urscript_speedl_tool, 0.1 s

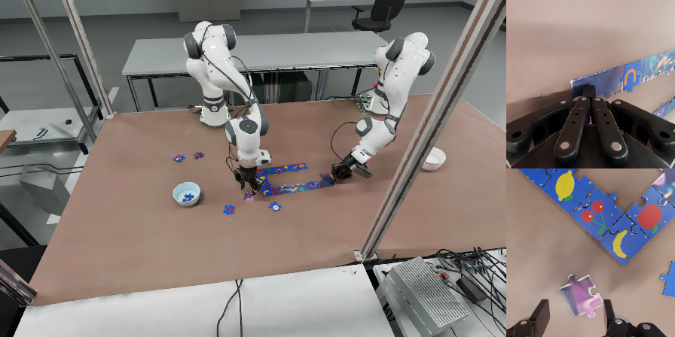R -20 943 869, 0 100 1, 83 0 -56, 58. L 376 971 959, -56 82 -8, -81 -57 -11, 0. Camera 987, 0 68 73, 100 0 0

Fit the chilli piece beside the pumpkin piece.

speedl(in_tool([-0.122, -0.058, -0.002, 0.02, -0.05, -0.54]), a=5) # right
rq_move(88) # right
speedl(in_tool([0.004, 0.000, 0.000, 0.00, 0.00, 0.00]), a=5) # left
rq_move(255) # left
